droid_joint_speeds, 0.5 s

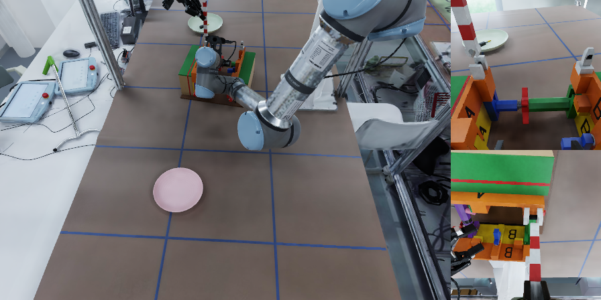R joints 59 -23 65 -163 149 3, 538 -169 315, -68 11 -73, -15 -99 -1, 14. L joints -38 -133 -71 -163 -133 4, 459 -21 165, -11 -75 -65, -99 16 -3, 76. Camera 377 1112 1026, 3 -58 -82, -100 -4 0

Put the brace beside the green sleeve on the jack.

[0.00, 0.00, 0.01, 0.01, -0.01, 0.01, 1.00, 0.00, 0.00, 0.00, 0.00, 0.00, 0.00, 0.14]
